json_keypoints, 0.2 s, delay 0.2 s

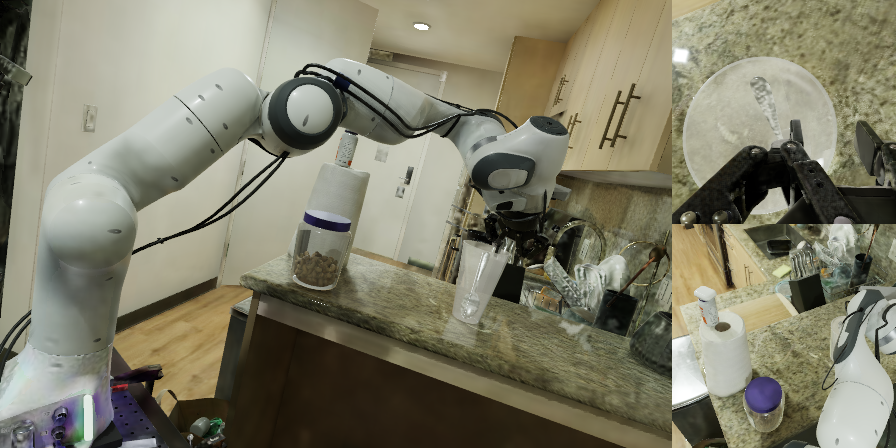R 804 -273 182, 54 20 -81, 14 -98 -15, 42. Camera -215 -656 352, 73 66 -19, 69 -69 23
{"arm": {"points": [738.9, -297.7, 279.7, 799.8, -242.8, 186.8, 808.7, -303.4, 177.4]}}

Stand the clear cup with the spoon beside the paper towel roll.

{"arm": {"points": [745.8, -295.8, 269.3, 807.3, -242.7, 176.3, 815.5, -299.5, 167.5]}}
